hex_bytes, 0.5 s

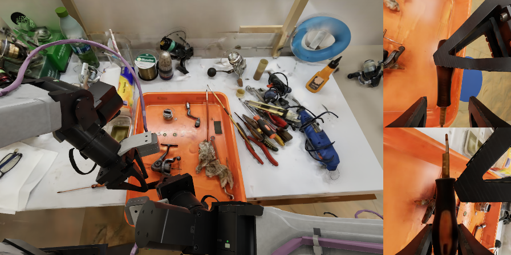R -47 457 96, -43 70 57, -18 -69 70, 22. L -99 442 100, 60 70 -39, 18 -59 -78, 37. Camera 567, 2 88 47, 100 -3 0

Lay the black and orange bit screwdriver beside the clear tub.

800800800800800800FFF7FB7F48A9800800800954
